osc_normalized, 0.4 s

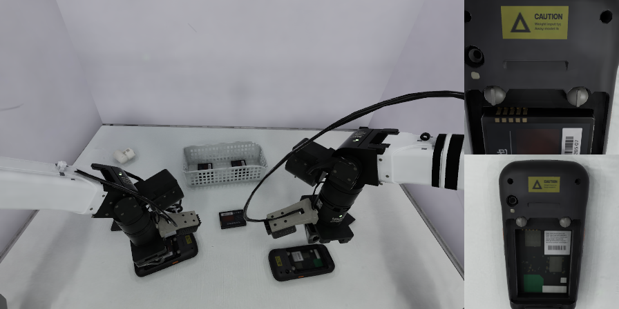R 194 -172 110, -3 8 -100, 98 18 -1, 0. L 198 180 32, 9 -7 -99, -91 -42 -5, 50. Camera -86 4 589, 76 0 -65, 2 -100 2

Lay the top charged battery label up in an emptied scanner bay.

[0.120, 0.161, -0.023, 0.028, -0.023, -0.001, -0.18, 0.009, 0.000, 0.034, -0.001, -0.011, 0.003, -0.61]
